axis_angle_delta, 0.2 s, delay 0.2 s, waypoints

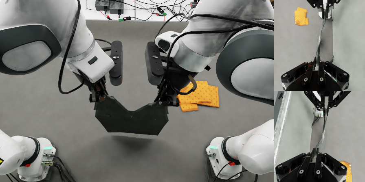R 119 -81 530, -29 26 -92, 96 6 -28, 12. L 145 95 516, -17 -15 -97, -98 -3 18, 12. Camera -49 4 1023, 39 -3 -92, -1 -100 3

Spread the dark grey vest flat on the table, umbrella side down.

right position: -3.6 -0.7 -0.4; rotation: -0.09 0.58 -0.81 3.8; gripper: 0.0
left position: -6.1 0.2 0.9; rotation: -0.35 0.86 -0.36 4.1; gripper: 0.0
